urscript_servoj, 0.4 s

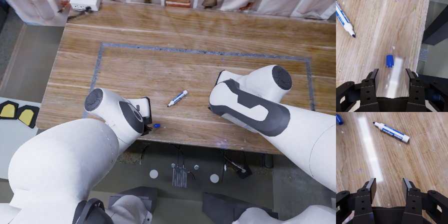R joints 58 2 -36 -146 43 155 -133, 453 -46 142, 11 34 -93, 95 -30 0, 40. L joints -18 -7 16 -163 -48 154 76, 355 208 90, 7 -36 -93, -98 -21 1, 40. Camera 148 108 934, 30 3 -95, 9 -100 0
servoj([1.0132, 0.0298, -0.6217, -2.5417, 0.7476, 2.7065, -2.3181]) # right
rq_move(136) # right
servoj([-0.3086, -0.1148, 0.2856, -2.8513, -0.8458, 2.6870, 1.3223]) # left
rq_move(136) # left

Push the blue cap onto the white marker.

servoj([0.9601, 0.1631, -0.5934, -2.4087, 0.8867, 2.5368, -2.6595]) # right
servoj([-0.3426, -0.0133, 0.2953, -2.8084, -1.0575, 2.6938, 1.5012]) # left
